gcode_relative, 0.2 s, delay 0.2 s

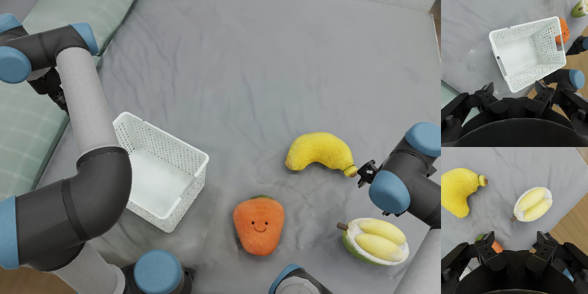R 325 -253 297, -3 1 -100, -68 -73 1, 85. L 316 610 355, -11 -34 -93, -53 -78 34, 85. Camera -150 36 1180, 50 14 -86, 28 -96 0

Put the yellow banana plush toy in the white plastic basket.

T2 G91 G1 X-29.2 Y31.0 Z-3.1 A-1.9 B-1.7 C1.4 S84.9
